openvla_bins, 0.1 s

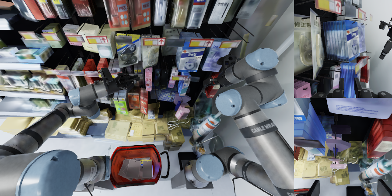R 371 -68 702, -2 19 98, 100 0 2, 88. L -55 -107 658, 88 -34 32, 47 71 -53, 20. Camera 1662, 1 -63 -78

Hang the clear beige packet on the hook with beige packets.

done
